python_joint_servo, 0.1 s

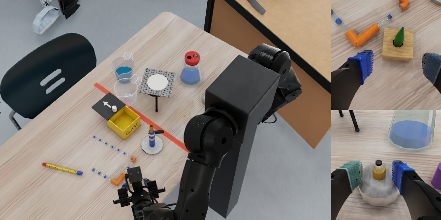R joints -9 34 -53 50 54 -5 64, 204 -244 41, 98 7 -21, 7 -100 0, 36. L joints 30 -57 17 80 -29 -19 -18, 184 231 56, 60 -44 -67, -59 -81 0, 57. Camera -186 544 1206, 35 -44 -83, -78 -63 1
right.servo_j([-0.150, 0.587, -0.923, 0.875, 0.938, -0.091, 1.116])
right.gripper.move(0.036)
left.servo_j([0.525, -0.997, 0.297, 1.399, -0.511, -0.328, -0.314])
left.gripper.move(0.057)

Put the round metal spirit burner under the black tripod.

left.servo_j([0.520, -0.989, 0.314, 1.355, -0.477, -0.343, -0.365])
left.gripper.move(0.058)
